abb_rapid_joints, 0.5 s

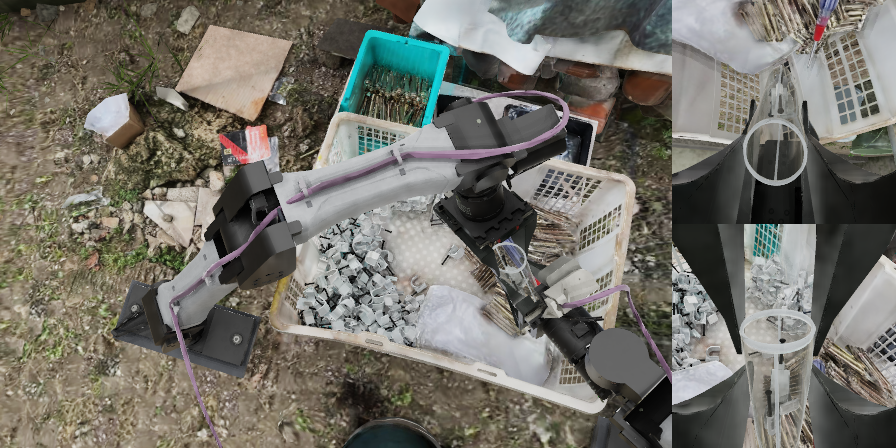R joints 59 80 11 54 9 2, 197 -87 408, 62 74 -25, 77 -64 0, 38. L joints -53 134 122 -75 23 -104, 212 -69 432, -28 -28 -92, 77 -64 -4, 42. Camera 58 16 1224, 17 18 -97, 27 -95 -13
T_ROB_R: MoveAbsJ [59.0,80.3,11.1,54.4,8.7,1.9], vmax, fine, tool0;
T_ROB_R: g_MoveTo 38.1;
T_ROB_L: MoveAbsJ [-52.6,134.2,121.9,-74.5,23.1,-104.3], vmax, fine, tool0;
T_ROB_L: g_MoveTo 42.1;

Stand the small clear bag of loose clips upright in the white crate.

T_ROB_R: MoveAbsJ [59.0,80.3,11.5,54.0,8.8,1.9], vmax, fine, tool0;
T_ROB_R: g_MoveTo 75.1;
T_ROB_L: MoveAbsJ [-52.6,133.6,121.6,-74.4,23.1,-104.3], vmax, fine, tool0;
T_ROB_L: g_MoveTo 38.3;
